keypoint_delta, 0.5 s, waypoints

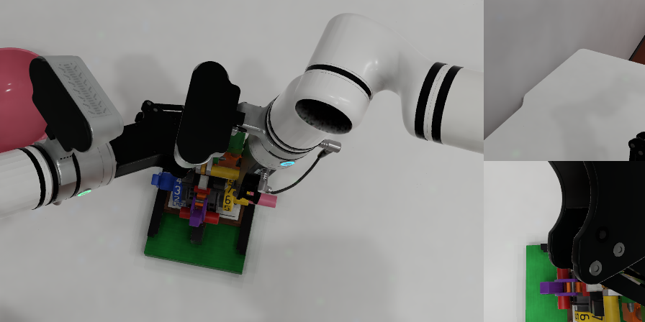R 1 901 268, -23 97 5, 20 0 98, 23. L -41 831 300, 71 56 43, 56 -8 -82, 18. Camera 1035, 0 95 30, 100 0 0

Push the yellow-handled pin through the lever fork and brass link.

R503500500500501494501501503 L500499500489504515509501486
